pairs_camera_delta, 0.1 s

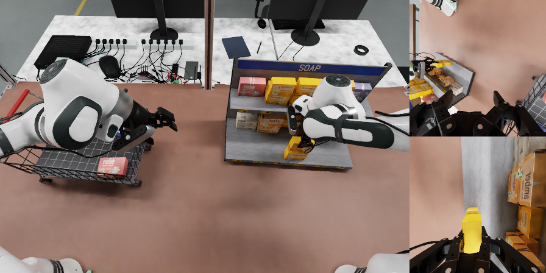R 406 24 993, 0 54 84, 8 -84 53, 34. L -126 -3 736, 48 36 80, -84 45 30, 89. Camera 1011, 0 -54 -84

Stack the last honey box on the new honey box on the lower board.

R: position x=-1 y=+3 z=+3 rotation rx=+0.0 ry=+0.1 rz=+0.1 grip=-34 | L: position x=+0 y=+0 z=+0 rotation rx=+0.1 ry=-0.1 rz=+0.0
